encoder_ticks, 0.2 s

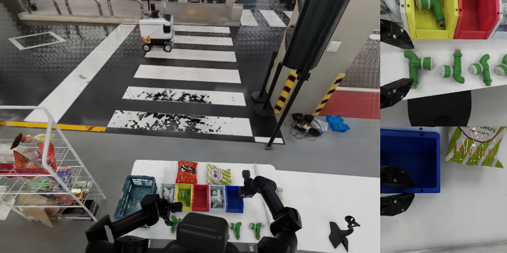R joints -46 -37 43 -62 -87 67 -34, 496 -324 67, 18 0 -98, -2 -100 0, 10. L joints -29 53 -62 -117 -9 46 -56, 327 156 83, -1 -29 -96, -100 7 -1, 64. Camera -100 46 1386, 70 1 -72, 3 -100 1
1526,1622,2537,1341,1060,2811,1657,10,1714,2655,1345,719,1951,2574,1409,64

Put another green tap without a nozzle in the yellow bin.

1526,1622,2537,1341,1060,2811,1657,0,1708,2592,1314,764,1926,2593,1417,58
